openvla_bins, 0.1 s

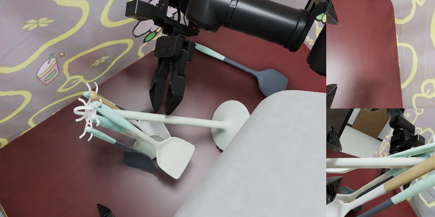R -2 2 710, -19 98 5, -55 -15 82, 42. L -204 251 752, -38 -50 78, 89 -43 16, 92. Camera 874, 0 -29 -96

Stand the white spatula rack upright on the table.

128 133 129 129 129 128 100 128 128 128 128 128 128 255
